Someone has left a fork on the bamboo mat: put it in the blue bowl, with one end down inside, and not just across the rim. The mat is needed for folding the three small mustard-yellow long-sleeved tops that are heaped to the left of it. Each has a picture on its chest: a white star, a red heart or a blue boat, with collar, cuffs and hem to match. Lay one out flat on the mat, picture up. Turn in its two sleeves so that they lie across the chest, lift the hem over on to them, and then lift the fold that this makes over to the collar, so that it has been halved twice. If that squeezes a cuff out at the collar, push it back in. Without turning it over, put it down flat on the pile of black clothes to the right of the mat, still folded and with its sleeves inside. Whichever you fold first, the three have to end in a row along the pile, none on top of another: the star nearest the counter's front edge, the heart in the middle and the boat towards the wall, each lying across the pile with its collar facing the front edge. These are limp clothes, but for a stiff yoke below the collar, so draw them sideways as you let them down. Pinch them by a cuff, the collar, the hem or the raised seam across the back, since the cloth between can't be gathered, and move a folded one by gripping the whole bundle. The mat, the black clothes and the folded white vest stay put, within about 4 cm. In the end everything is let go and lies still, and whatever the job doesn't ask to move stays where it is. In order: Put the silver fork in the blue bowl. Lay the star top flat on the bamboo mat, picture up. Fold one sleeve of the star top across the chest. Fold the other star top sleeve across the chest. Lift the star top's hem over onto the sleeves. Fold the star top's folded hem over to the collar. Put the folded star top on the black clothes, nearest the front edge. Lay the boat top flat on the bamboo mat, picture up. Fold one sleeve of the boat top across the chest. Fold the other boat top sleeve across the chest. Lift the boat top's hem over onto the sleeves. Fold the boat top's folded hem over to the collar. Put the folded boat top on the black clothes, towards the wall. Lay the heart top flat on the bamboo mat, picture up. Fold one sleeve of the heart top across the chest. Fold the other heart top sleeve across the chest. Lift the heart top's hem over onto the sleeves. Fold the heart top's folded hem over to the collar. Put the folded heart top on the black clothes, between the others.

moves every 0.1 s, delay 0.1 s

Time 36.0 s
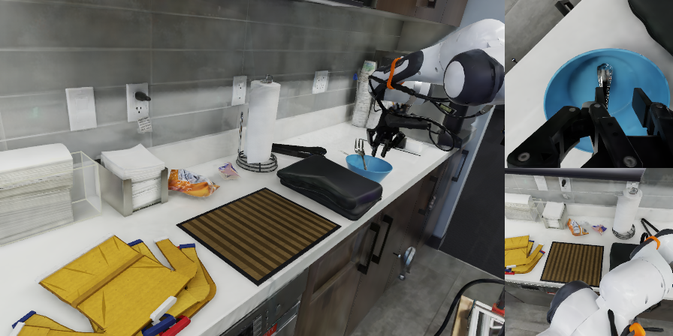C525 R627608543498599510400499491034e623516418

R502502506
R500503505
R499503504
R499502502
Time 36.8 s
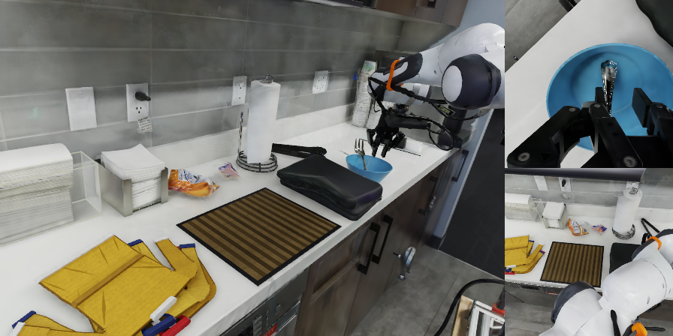C525 R628609545499600510401500489034e624518420

R500499498
R500499498
R500499498
R500499498
R500499498
R493498491499497500500
R487496483498495500500
R472493466496489500500
R460489451495484499500
R447486435494478498500
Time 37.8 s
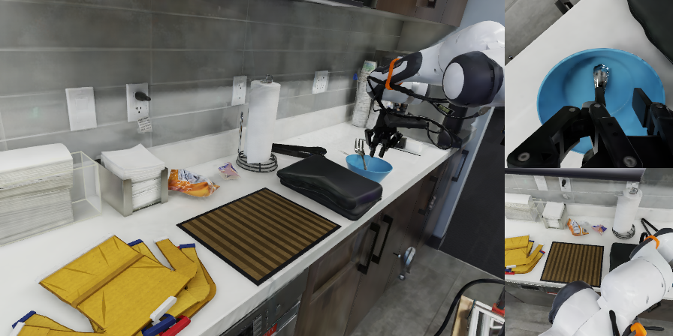C525 R623608542498600508402500483034e623516418

R439485423493475498500
R434486413494470498500
R434488408495466498500
R435492405498463499500
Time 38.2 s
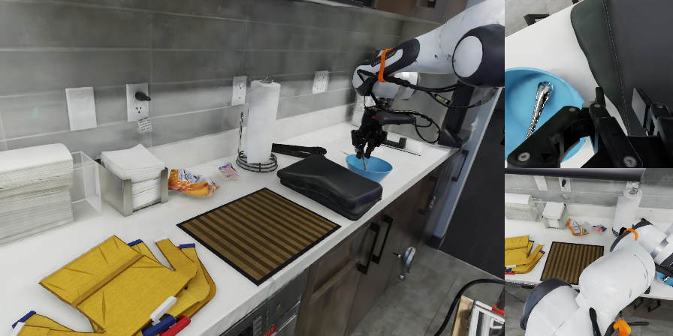C525 R604605524499600501410500457034e619505408

R436494405500460500500
R437497407501459501500
R438499408502459501500
R439500410503459501500
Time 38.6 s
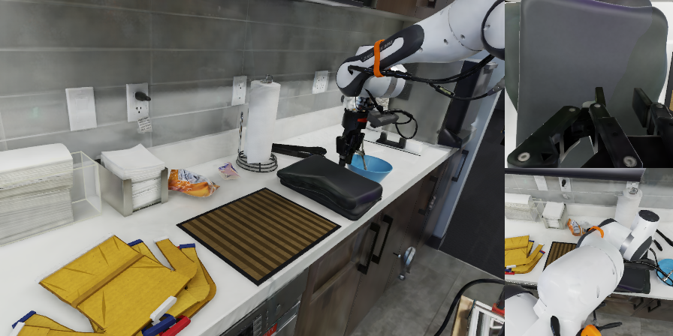C525 R582603499500600497435498424034e617494394

R439500412503458501500
R439500413503458501500
R439499416503458501500
R438499418503459502500
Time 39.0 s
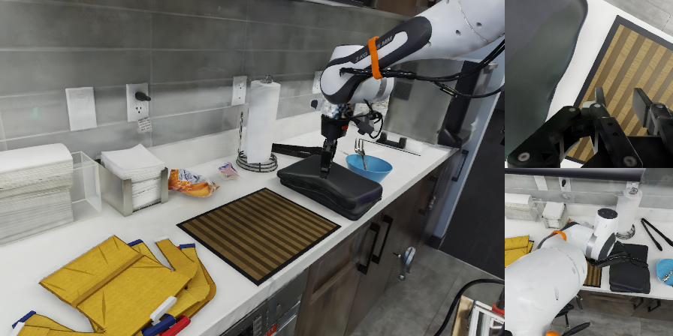C525 R560603473501600497473497404034e616488381

R438500420503459502500
R438501421503459502500
R438501422503459502500
R437503423502459502495
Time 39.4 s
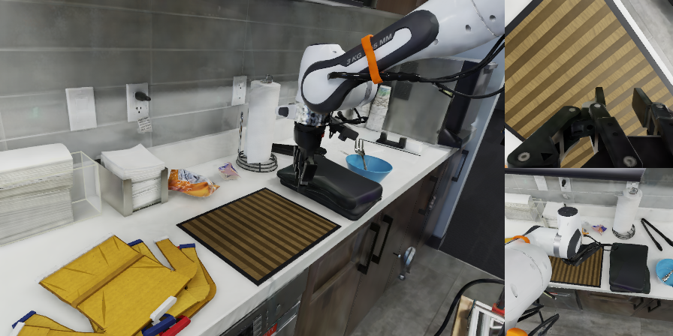C525 R539602447502600498517497401034e615485372

R436505425502458502495
R435509427502460503500
R434513428502461503500
R434518431501470502500
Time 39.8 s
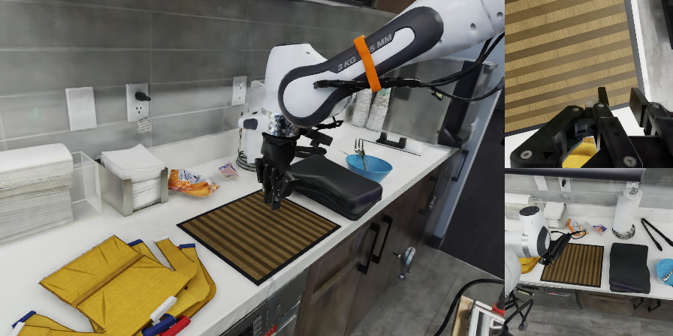C525 R519603422502600499557498418029e611485368

R432522434500477502500
R430525438500482502500
R428528439499485502500
R427532439499488502500
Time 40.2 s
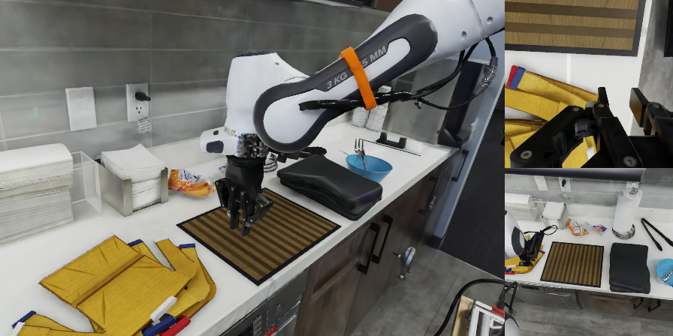C525 R502607399502600501577499437029e604488367

R426534438499489502500
R431533443499491502500
R436531449499493502500
R450525463499496501500
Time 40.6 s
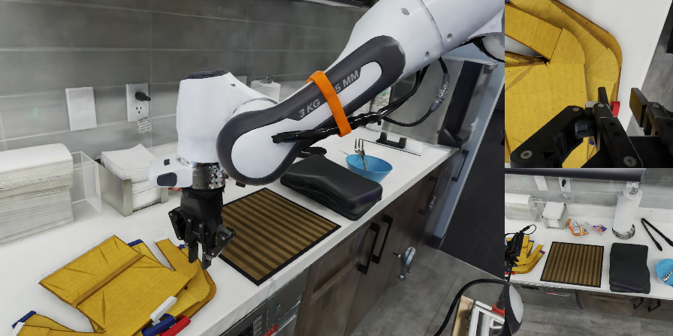C525 R485614380501600501586499449029e591494370

R461520475499498501500
R475513487
R484508495
R491505498
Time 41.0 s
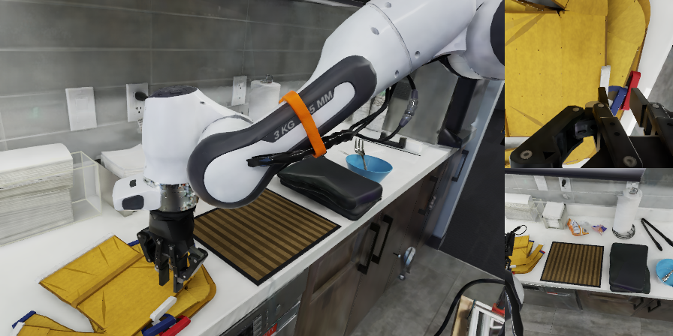C525 R475619372500600500589500454029e583500371

R494504498500503500500
R495504498
R496504498
R496504498
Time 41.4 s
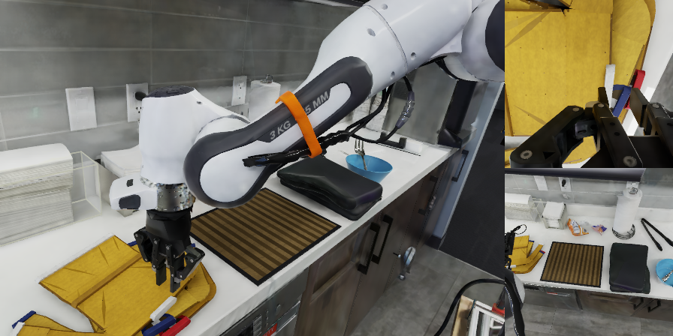C525 R474619372500600500589500454029e582501372

R497504498
R498503500
hold
hold
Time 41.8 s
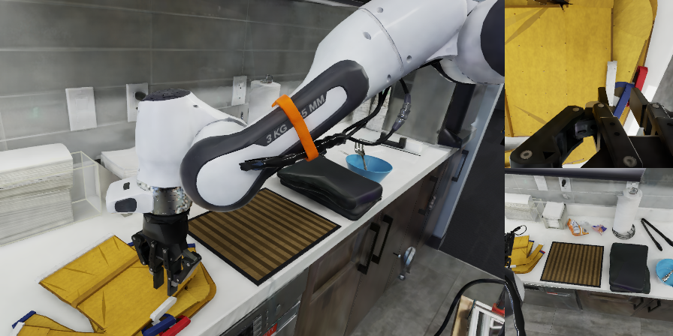C525 R473620371500600499588500452029e581502372

hold
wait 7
R502507500
R503515501501499500500
R503522501500498500500
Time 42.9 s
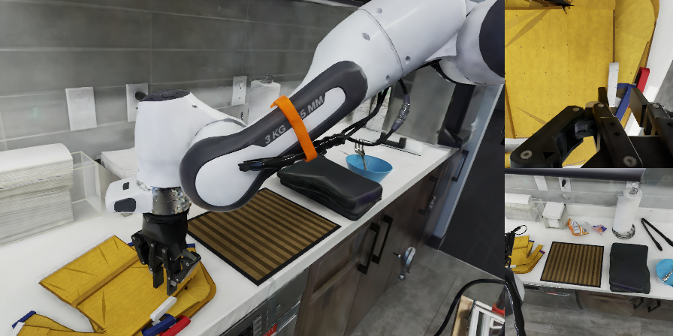C525 R473620372500600500588500452029e581502372

R503528500
R501528499
R499526499
R498523499
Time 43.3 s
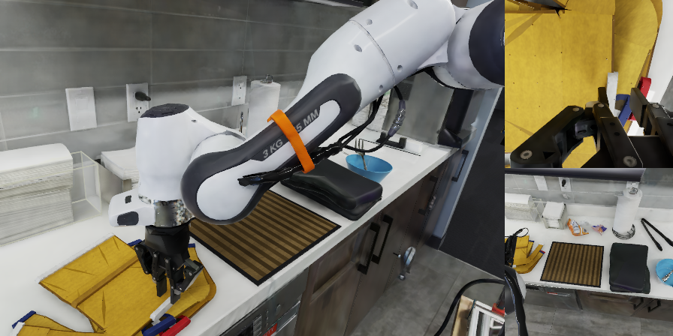C525 R474626373502600500588498453029e579504372

R497520499
R497514498
R497509498
R498506498500500502491
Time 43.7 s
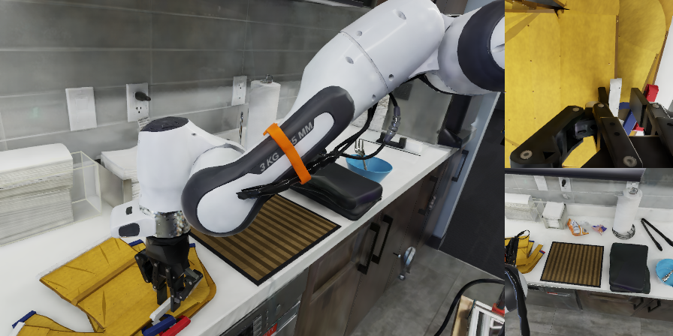C525 R474631373502600500589498454029e577506373

R498506498500500502491
R499507498500500502494
R500507497
R501507497
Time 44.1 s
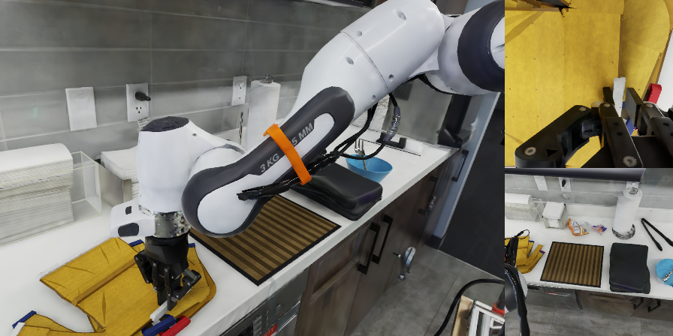C525 R473631373501600501589500454020e577506373

R502507498
R502506498
R502506498
R502506498
